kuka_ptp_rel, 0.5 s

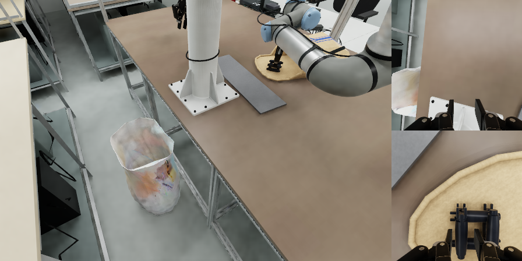R joints 29 -46 88 -91 109 -56, 411 -64 54, 0 0 -100, 81 58 0, 33. L joints 9 -95 -152 -69 -95 165, 9 245 235, -26 2 -97, 96 12 -25, 33. Camera -474 -682 634, 34 57 -75, 85 -52 -2

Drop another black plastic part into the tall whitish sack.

R: PTP_REL {A1 0.04, A2 -0.17, A3 0.14, A4 0.17, A5 -0.03, A6 0.30}
R: GRIP(0.0)
